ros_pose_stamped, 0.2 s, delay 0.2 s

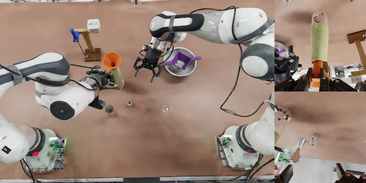R 305 -24 151, -73 37 -57, -29 -93 -23, 84. L 283 148 290, 67 -25 -70, 34 94 -1, 16. Camera -82 9 1055, 33 0 -94, -1 -100 -1
right_pose: {position: {x: 0.3052, y: -0.0236, z: 0.1511}, orientation: {x: -0.884, y: 0.081, z: 0.429, w: 0.171}}
right_gripper: {position: 0.0842}
left_pose: {position: {x: 0.2831, y: 0.1483, z: 0.2903}, orientation: {x: 0.157, y: 0.909, z: -0.070, w: 0.380}}
left_gripper: {position: 0.0157}

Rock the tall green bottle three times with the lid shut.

right_pose: {position: {x: 0.3546, y: 0.0164, z: 0.1589}, orientation: {x: -0.801, y: 0.237, z: 0.498, w: 0.234}}
right_gripper: {position: 0.0843}
left_pose: {position: {x: 0.2831, y: 0.1484, z: 0.2904}, orientation: {x: 0.157, y: 0.909, z: -0.070, w: 0.380}}
left_gripper: {position: 0.0001}
